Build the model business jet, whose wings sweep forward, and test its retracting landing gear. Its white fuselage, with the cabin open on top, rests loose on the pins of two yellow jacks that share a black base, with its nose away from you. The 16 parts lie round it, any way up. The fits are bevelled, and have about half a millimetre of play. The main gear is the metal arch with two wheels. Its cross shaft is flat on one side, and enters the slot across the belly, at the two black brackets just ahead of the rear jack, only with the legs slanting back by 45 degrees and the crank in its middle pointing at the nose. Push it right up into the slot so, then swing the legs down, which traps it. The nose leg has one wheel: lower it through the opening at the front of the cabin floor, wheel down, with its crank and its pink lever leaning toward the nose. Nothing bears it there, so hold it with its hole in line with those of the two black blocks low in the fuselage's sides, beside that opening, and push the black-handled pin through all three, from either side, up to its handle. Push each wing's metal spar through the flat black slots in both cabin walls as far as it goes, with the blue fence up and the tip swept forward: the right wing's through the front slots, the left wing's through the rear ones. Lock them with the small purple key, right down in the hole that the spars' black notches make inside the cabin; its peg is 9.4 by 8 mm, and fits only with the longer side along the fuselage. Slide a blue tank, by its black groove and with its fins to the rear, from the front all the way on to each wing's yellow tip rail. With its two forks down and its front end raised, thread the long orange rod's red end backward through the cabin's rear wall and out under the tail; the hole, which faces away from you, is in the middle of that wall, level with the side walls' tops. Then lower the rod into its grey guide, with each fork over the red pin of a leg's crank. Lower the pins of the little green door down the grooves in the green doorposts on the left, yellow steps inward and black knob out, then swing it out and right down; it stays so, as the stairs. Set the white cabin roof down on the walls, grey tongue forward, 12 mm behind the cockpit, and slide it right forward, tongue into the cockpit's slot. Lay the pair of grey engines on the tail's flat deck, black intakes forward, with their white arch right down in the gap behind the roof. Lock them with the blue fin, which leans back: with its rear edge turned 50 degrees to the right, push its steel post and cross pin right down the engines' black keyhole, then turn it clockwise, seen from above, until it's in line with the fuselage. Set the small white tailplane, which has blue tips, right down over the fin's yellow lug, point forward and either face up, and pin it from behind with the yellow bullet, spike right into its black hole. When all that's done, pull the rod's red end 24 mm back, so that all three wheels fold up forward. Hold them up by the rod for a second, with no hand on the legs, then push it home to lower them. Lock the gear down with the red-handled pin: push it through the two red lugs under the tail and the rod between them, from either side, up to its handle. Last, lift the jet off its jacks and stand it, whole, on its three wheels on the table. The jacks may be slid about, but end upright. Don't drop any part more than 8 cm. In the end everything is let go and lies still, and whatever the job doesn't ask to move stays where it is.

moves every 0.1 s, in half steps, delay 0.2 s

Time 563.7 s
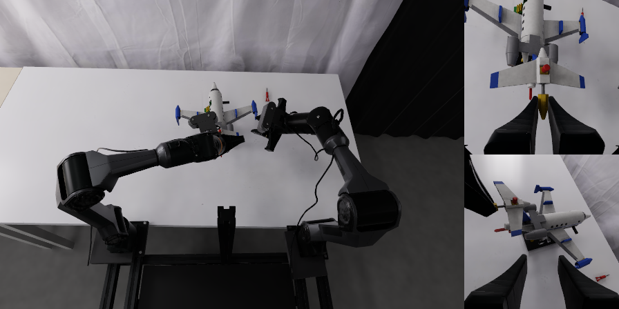C560 R523671373435563542528468591038 L494678360518583553595472511012

L498502517
L498502517
L497504515
L497504515
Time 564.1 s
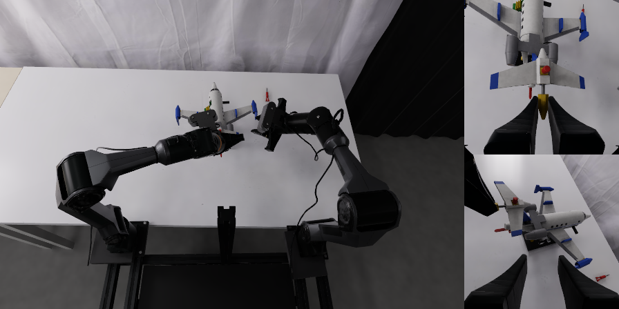C560 R523671373435563542528468591038 L494678360519584551595472511012

L497504515
L497504515
L497504513
L497504513
L497504513
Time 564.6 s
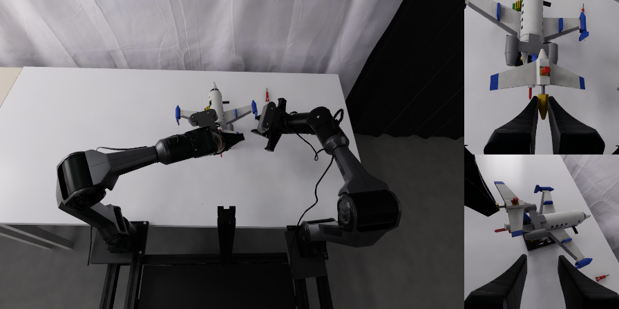C560 R523671373435563542528468591038 L494678360519584550595472511012

L498502509499498502509
L498502507
L497500503496498501500
L496500499496496499500
L496500499
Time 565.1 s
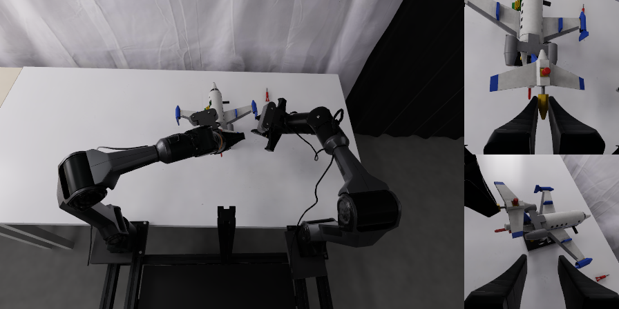C560 R523671373435563542528468591038 L494678361519585550595472512012

hold
hold
L499500496
L499500496
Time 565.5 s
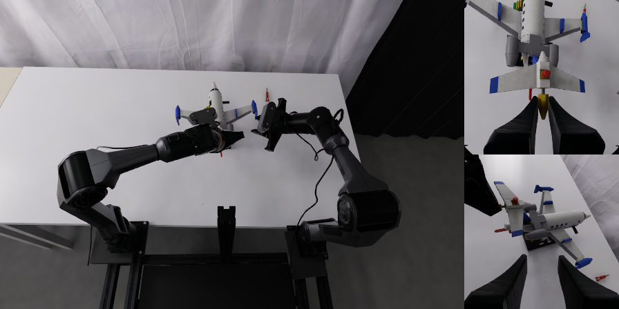C560 R523671373435563542528468591038 L494678361518585549595472513012

L499500496
L501500496
L501500496
L503500497
hold
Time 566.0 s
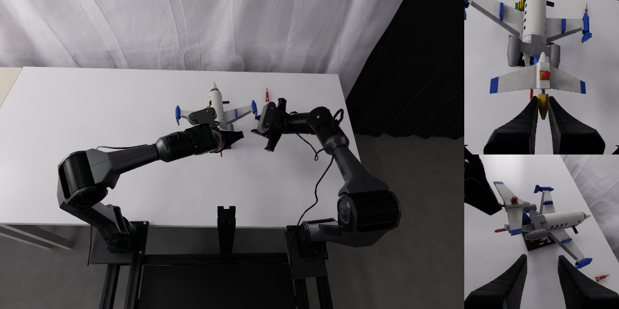C560 R523671373435563542528468591038 L494678361518585549595472514012

hold
L500500502
L499500506
L500500510
L501500512
L500500510
L501500506
L501500504
hold
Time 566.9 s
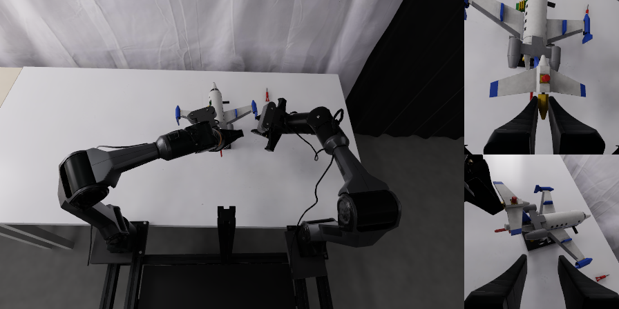C560 R523671373435563542528468591038 L493678362518586549595472515012

hold
hold
hold
hold
hold
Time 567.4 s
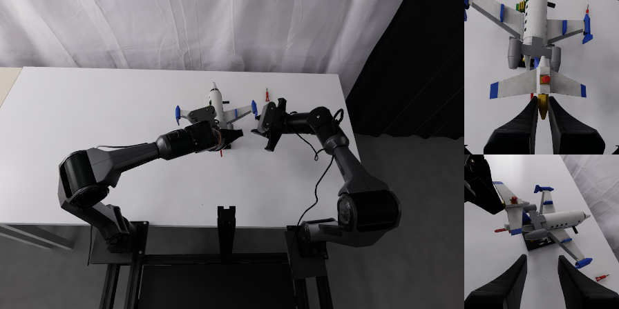C560 R523671373435563542528468591038 L493678363517586549595472515012

hold
hold
L502500500500502500514
L502500500500502500514
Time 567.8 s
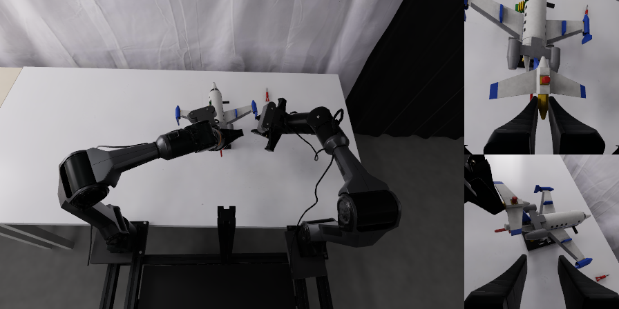C560 R523671373435563542528468591038 L493678363518585549595472514015

L500500500500500500508
hold
hold
hold
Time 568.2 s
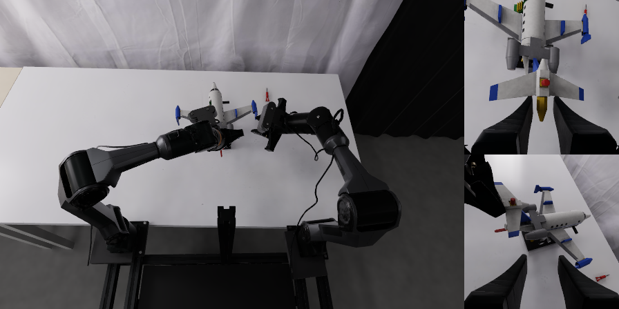C560 R523671373435563542528468591038 L494677363518585549595472514025

L498484490
L494468483
L491456478
L487448472
L490460476
L492474483
L495486489
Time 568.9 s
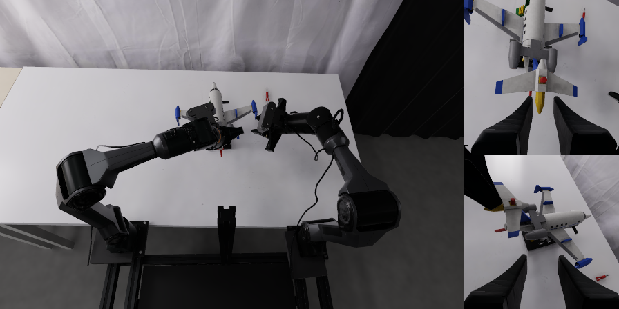C560 R523671373435563542528468591038 L493672361518585549595472515025

L496490491
L496490491
L496490491
L496492493
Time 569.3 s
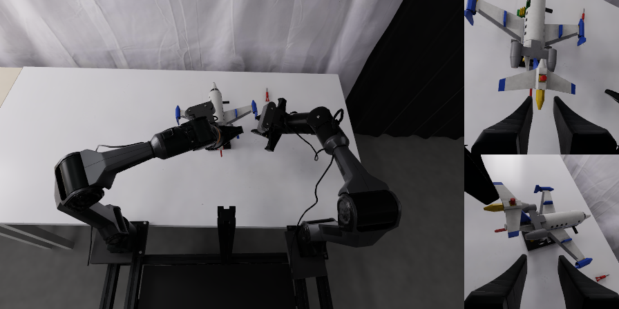C560 R523671373435563542528468591038 L493671360518585549595472515025

L497494497
hold
hold
hold
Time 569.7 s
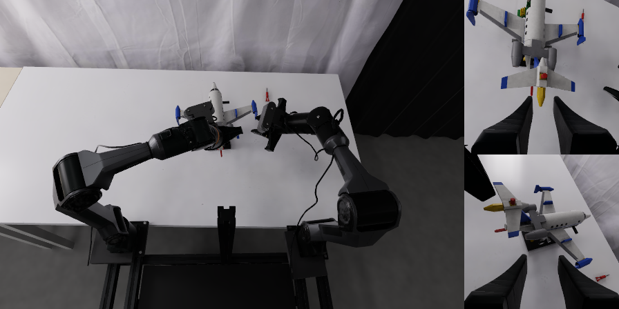C560 R523671373435563542528468591038 L492670359518585549595472514025

hold
L502510493500500500490
L505518486500500500490
L506526482500500500485
L506530482500500500490
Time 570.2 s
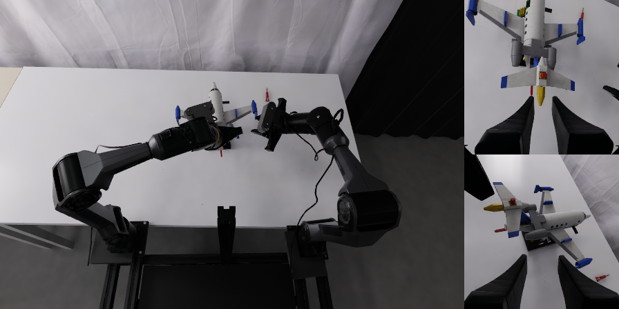C560 R523671373435563542528468591038 L493671358518586548595473514013

L508530484502498500490
L509530486
L510530489
L509532496
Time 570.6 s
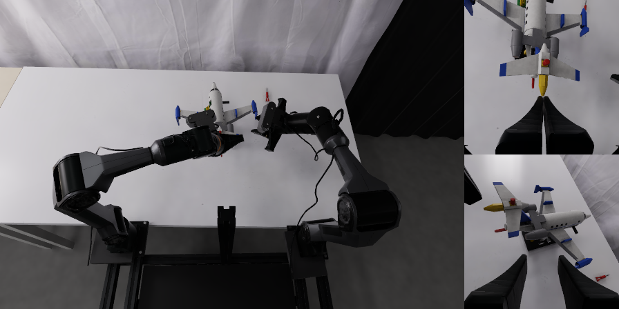C560 R523671373435563542528468591038 L493675355517586548595473514000

L508526500
L507526504
L508528506
L506532507
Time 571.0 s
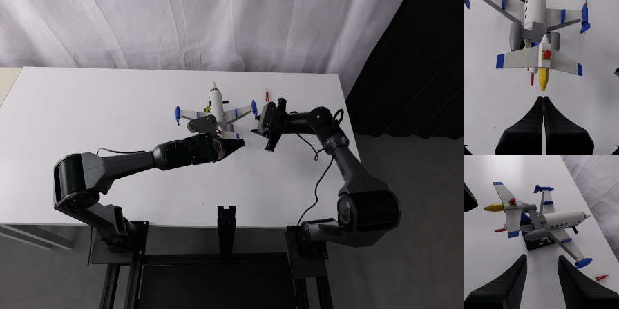C560 R523671373435563542528468591038 L494677354518585549595472514000

L504530509
L505528511
L503522514
L501520514
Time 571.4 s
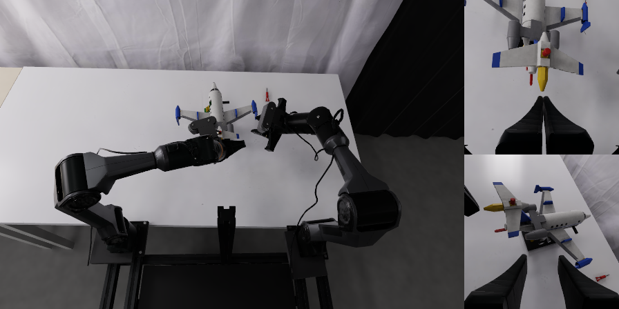C560 R523671373435563542528468591038 L495679354519585549595471513000

L499518515
L498516517
L499516515
L501516512
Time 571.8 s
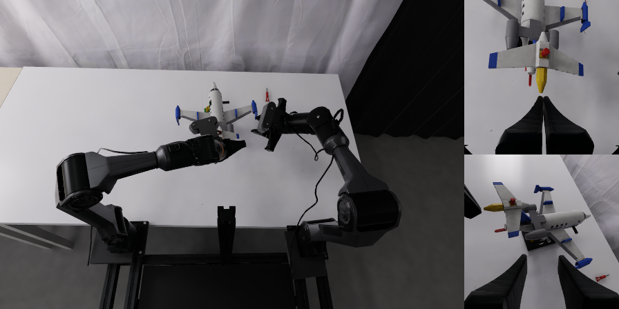C560 R523671373435563542528468591038 L495679355518585549595471514000

L502516510
L502514508
L500514508
L500514508
L499512506
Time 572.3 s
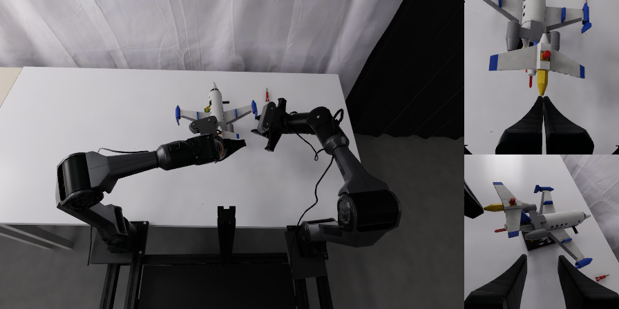C560 R523671373435563542528468591038 L495680355518585549595471514000

L499510504
L499506502
L499504502
hold
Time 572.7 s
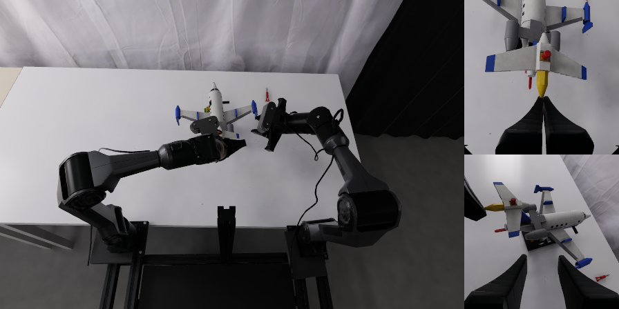C560 R523671373435563542528468591038 L495681356518585549595472514000

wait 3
L502500489
L502500483
L501500479
L502498481
L502496481
